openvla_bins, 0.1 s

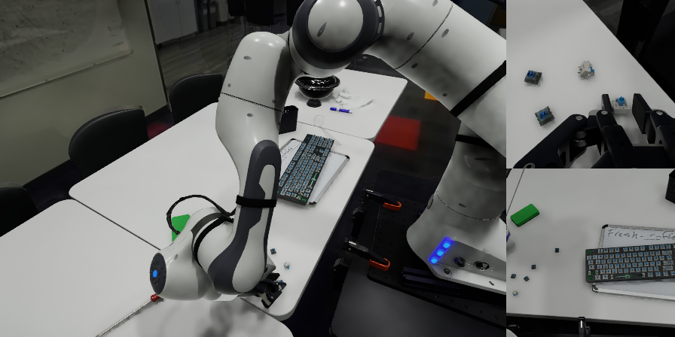R 63 288 726, 69 30 67, 46 53 -71, 28. Camera 689, -2 -80 -60

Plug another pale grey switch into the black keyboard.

128 126 127 126 126 131 99
